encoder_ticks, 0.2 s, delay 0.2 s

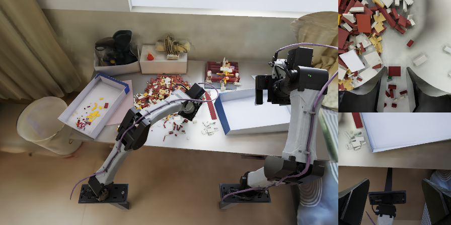R joints -12 86 110 -87 -4 -9, 274 -361 311, 47 -3 -88, -4 -100 1, 87. L joints -47 140 120 -47 -5 -13, 371 -78 28, 33 -22 -92, -55 -84 0, 30. Camera -152 -1 960, 51 2 -86, 0 -100 -2
1909,3021,3304,1057,2000,1943,87,1510,3640,3419,1508,1990,1903,30

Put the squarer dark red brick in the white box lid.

1909,3021,3304,1057,2000,1943,87,1509,3642,3395,1518,1986,1903,31
